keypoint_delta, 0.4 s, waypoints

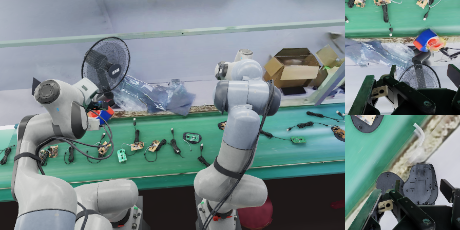R 347 1033 843, -2 100 -3, -71 1 71, 72. L -355 709 523, -4 88 47, -100 -1 -6, 88. Camera 1113, -2 82 56, 100 3 0

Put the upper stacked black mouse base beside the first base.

R499519511496499503502499496 L500500500
